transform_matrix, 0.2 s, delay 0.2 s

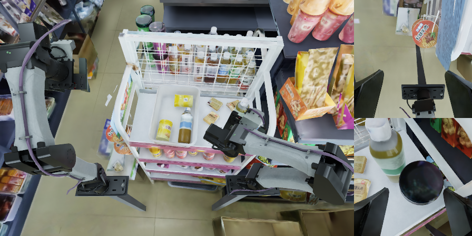R 204 -276 155, 76 -55 -35, -59 -81 -1, 79. L 274 352 331, 48 0 -88, -2 -100 -1, 87. Camera -158 -13 898, 48 1 -88, 0 -100 -2
right matrix: 0.277 -0.586 0.762 0.204 -0.207 -0.810 -0.548 -0.276 0.938 -0.006 -0.346 0.155; gripper: 0.079
left matrix: 0.878 -0.017 0.479 0.274 -0.018 -1.000 -0.003 0.352 0.479 -0.006 -0.878 0.331; gripper: 0.087

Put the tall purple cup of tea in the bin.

right matrix: 0.278 -0.582 0.764 0.221 -0.236 -0.812 -0.534 -0.280 0.931 -0.032 -0.363 0.091; gripper: 0.080
left matrix: 0.878 -0.017 0.478 0.274 -0.018 -1.000 -0.003 0.352 0.478 -0.006 -0.878 0.331
